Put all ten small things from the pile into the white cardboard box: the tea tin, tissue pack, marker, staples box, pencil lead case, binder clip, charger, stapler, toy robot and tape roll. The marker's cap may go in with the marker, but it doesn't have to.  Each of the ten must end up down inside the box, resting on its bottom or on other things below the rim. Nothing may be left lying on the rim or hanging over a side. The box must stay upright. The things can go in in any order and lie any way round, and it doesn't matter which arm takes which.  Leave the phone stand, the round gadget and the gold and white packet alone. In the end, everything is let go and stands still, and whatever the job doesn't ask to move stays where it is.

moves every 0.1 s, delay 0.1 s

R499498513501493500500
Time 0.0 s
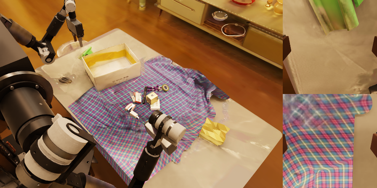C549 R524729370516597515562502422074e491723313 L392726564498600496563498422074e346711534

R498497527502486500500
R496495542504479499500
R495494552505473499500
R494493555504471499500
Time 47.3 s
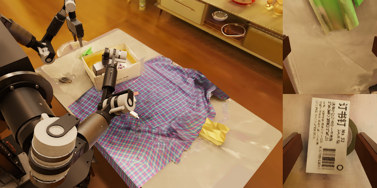C549 R439746510481589541585494552046e464691397 L392726564498600496563498422074e346711534

R505446492500500500487
R512444487501500500494
R519445480
R532463470500504500500e522508486
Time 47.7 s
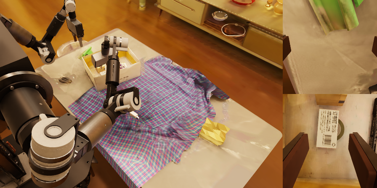C549 R443724505480589541585495552035e471688396 L392726564498600496563498422074e346711534

R542481462499507501500e522519477
R546495458499507502500
R548503458499507501500
R548510457499507501500
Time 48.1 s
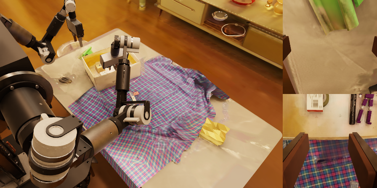C549 R460716488483589541590497544034e482694387 L392726564498600496563498422074e346711534

R547514457499506501500
R544518460499506501500e513525464
R542519462499506501500e508524465
R532517470499504501500
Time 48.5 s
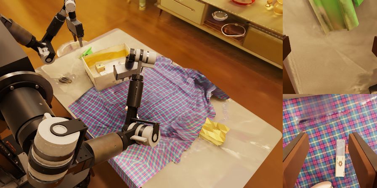C549 R482723469485590542594499535034e491704371 L392726564498600496563498422074e346711534

R524514478499503501500
R512507488
R503502497
hold
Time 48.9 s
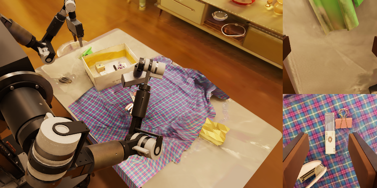C549 R488727463486590541595500532034e492708363 L392726564498600496563498422074e346711534

hold
R500514500
R499528501
R499540500
R499547500500499500500
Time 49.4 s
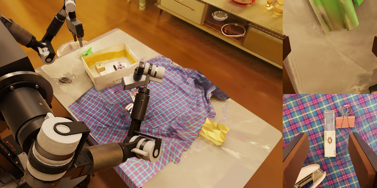C549 R488737464486590542595500532034e490711361 L392726564498600496563498422074e346711534

R498542502
R498535503
R498525503
R498518502
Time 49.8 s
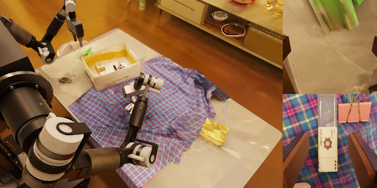C549 R487752465486590541594500533034e487715357 L392726564498600496563498422074e346711534

R499509502
R499502500
hold
hold
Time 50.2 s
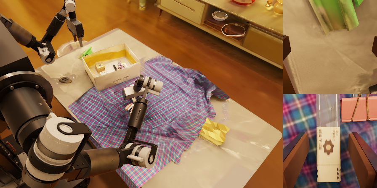C549 R487754465485590541594500533034e486716357 L392726564498600496563498422074e346711534

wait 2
R500500500500500500466
R500500500500500500466
R500500500500500500483
R500500500500500500483
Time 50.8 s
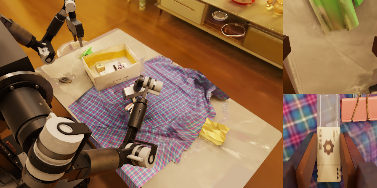C549 R487754465485590541594500533018e486716357 L392726564498600496563498422074e346711534

R500500500500500500483
hold
R500488500
R500476501
R497463505502499499490
R495454508504498498490
R492446511506498497490
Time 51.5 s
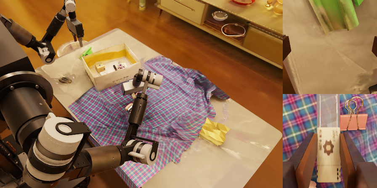C549 R486739467486589543594498535018e488712361 L392726564498600496563498422074e346711534

R490440513507498497490
R482446522507497497490
R475453531508496497490
R467469539507497497490
